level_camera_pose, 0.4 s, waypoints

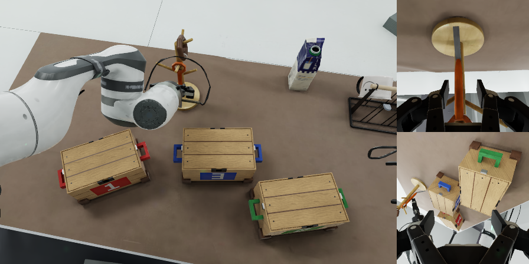R 436 619 182, -66 71 25, 10 42 -90, 84. L -78 747 550, 9 69 72, -99 -3 15, 46. Camera 880, -1 89 45, 100 1 0
R609655296434571525510542410084 L480687388509569572401497515046

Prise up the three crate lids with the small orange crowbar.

R609655296435571526510542410084 L483691393510569572401500515045
